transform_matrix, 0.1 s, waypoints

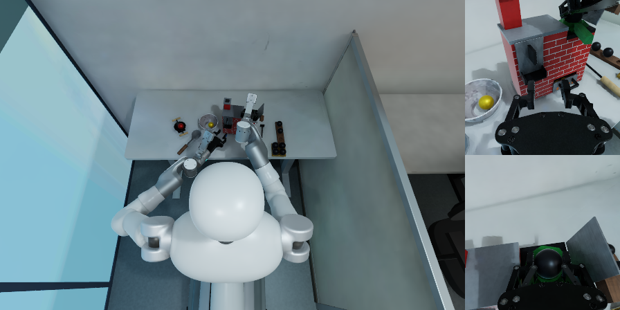R 660 -117 188, 83 -21 -51, -24 -97 1, 38. L 546 34 150, 83 -54 -14, -55 -84 0, 33. Camera -129 -11 1228, 46 -1 -89, 0 -100 1
right matrix: 0.497 -0.242 0.833 0.660 -0.117 -0.970 -0.212 -0.117 0.860 0.008 -0.510 0.188; gripper: 0.038
left matrix: 0.117 -0.550 0.827 0.546 -0.079 -0.835 -0.544 0.034 0.990 -0.002 -0.141 0.150; gripper: 0.033

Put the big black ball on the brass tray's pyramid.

right matrix: 0.489 -0.248 0.836 0.641 -0.122 -0.969 -0.216 -0.114 0.864 0.004 -0.504 0.212; gripper: 0.027
left matrix: 0.117 -0.550 0.827 0.546 -0.078 -0.835 -0.545 0.033 0.990 -0.001 -0.141 0.150; gripper: 0.034
